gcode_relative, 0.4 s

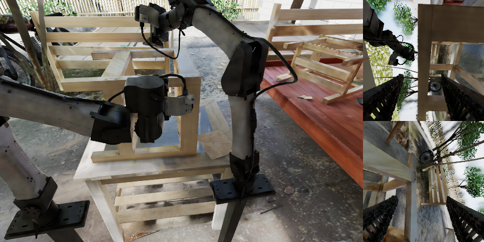R 441 -35 435, 66 67 -34, 55 -11 83, 94. L 150 -56 335, 98 -18 -1, -2 -2 -100, 76. Camera -345 -37 581, 79 -14 -59, -17 -99 0

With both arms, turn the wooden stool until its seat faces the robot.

T1 G91 G1 X6.1 Y2.9 Z-5.1 A-0.6 B-1.1 C1.2 S93.7
T2 G91 G1 X1.4 Y-1.5 Z-1.9 A0.0 B-0.3 C1.1 S75.1
